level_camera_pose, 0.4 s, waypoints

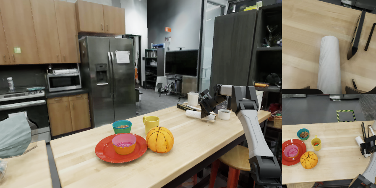R 442 418 1052, -54 66 52, 64 -8 77, 74. Camera 458, -1 23 97, 100 2 0
R611605513446566552564492577074

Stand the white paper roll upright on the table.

R609608516448567553565491576074
